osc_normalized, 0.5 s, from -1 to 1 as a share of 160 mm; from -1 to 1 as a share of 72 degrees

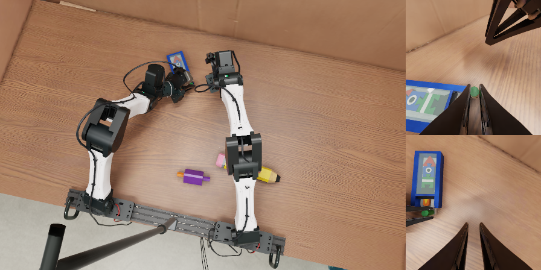R 544 -46 72, 41 23 -88, 52 -85 2, 20. L 514 53 35, 52 -69 -50, -80 -60 0, 13. Camera 55 -100 1172, 23 5 -97, 21 -98 0

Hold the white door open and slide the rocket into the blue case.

[-0.288, -0.286, 0.157, -0.010, 0.034, -0.099, 0.61, 0.003, 0.003, 0.014, 0.002, -0.003, 0.004, -0.01]
